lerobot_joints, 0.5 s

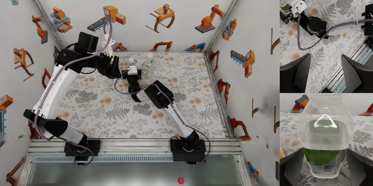R joints 43 149 85 69 40 -4, 528 29 46, 100 5 6, 5 -100 3, 80. L joints -26 88 109 -68 23 3, 288 92 339, 38 -65 -66, -67 -68 29, 60. Camera -168 -19 944, 49 -1 -87, -1 -100 1
{"right_j1.pos": 43.0, "right_j2.pos": 148.8, "right_j3.pos": 85.1, "right_j4.pos": 68.5, "right_j5.pos": 39.6, "right_j6.pos": -3.7, "right_grip.pos": 83, "left_j1.pos": -26.4, "left_j2.pos": 88.1, "left_j3.pos": 109.3, "left_j4.pos": -68.2, "left_j5.pos": 23.1, "left_j6.pos": 3.1, "left_grip.pos": 62}

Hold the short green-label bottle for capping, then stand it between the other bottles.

{"right_j1.pos": 47.7, "right_j2.pos": 135.7, "right_j3.pos": 69.5, "right_j4.pos": 71.9, "right_j5.pos": 44.6, "right_j6.pos": -4.4, "right_grip.pos": 90, "left_j1.pos": -26.4, "left_j2.pos": 88.1, "left_j3.pos": 109.3, "left_j4.pos": -68.2, "left_j5.pos": 23.1, "left_j6.pos": 3.1, "left_grip.pos": 63}
